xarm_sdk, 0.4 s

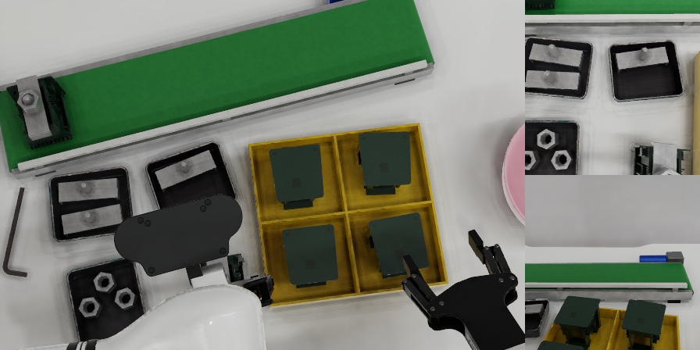R 246 -167 116, 84 11 -53, 13 -99 0, 62. L 264 53 96, 25 0 -97, 2 -100 1, 61. Camera 166 35 950, 23 -5 -97, -22 -97 0
right.set_servo_cartesian([245.8, -167.1, 115.6, 179.6, -58.0, 8.0])
right.set_gripper_position(850)
left.set_servo_cartesian([264.3, 52.9, 96.0, 179.5, -14.6, 1.4])
left.set_gripper_position(837)

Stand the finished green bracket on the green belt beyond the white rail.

right.set_servo_cartesian([245.7, -167.2, 115.4, 179.7, -57.9, 8.0])
left.set_servo_cartesian([239.2, 55.8, 106.1, 179.7, -19.6, -3.8])
left.set_gripper_position(846)
